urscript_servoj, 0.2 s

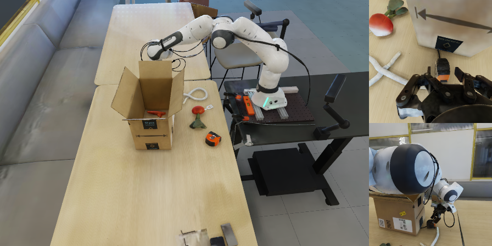R joints -15 57 -6 -72 37 107 43, 670 -113 67, -8 56 -82, 99 16 1, 66. Camera 578 1097 1104, -4 -67 -74, -100 6 0
servoj([-0.2705, 1.0025, -0.1045, -1.2544, 0.6390, 1.8737, 0.7435])
rq_move(63)

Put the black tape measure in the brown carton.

servoj([-0.2483, 1.0362, -0.1008, -1.2598, 0.6396, 1.9395, 0.7284])
